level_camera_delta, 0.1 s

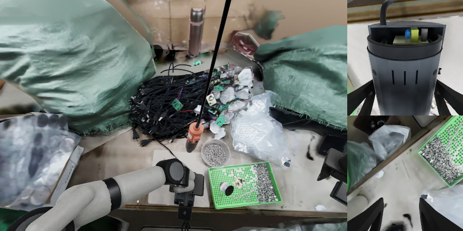R 429 556 71, -2 96 -28, -76 17 63, 43. L 35 739 84, 0 100 0, -99 0 13, 69. Camera 788, -1 89 46, 100 2 0

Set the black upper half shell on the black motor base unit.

R500500500500500500501 L500500500500500500519
